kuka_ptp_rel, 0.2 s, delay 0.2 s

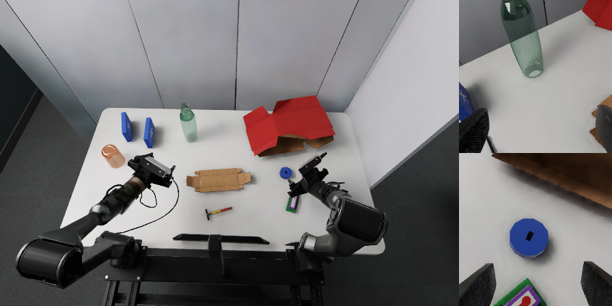R joints -22 83 -15 -73 -31 22, 278 -302 82, 68 25 -69, 51 -84 20, 69. L joints -10 65 -12 28 -24 -13, 284 211 168, 83 -33 -45, -43 -89 -14, 86. Camera -158 -40 978, 51 1 -86, 2 -100 0

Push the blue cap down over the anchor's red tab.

R: PTP_REL {A1 -2.70, A2 5.60, A3 -1.90, A4 -2.96, A5 -4.10, A6 0.50}
R: GRIP(67.6)
L: PTP_REL {A1 -3.71, A2 1.31, A3 1.32, A4 0.55, A5 -1.16, A6 0.73}
L: GRIP(86.2)
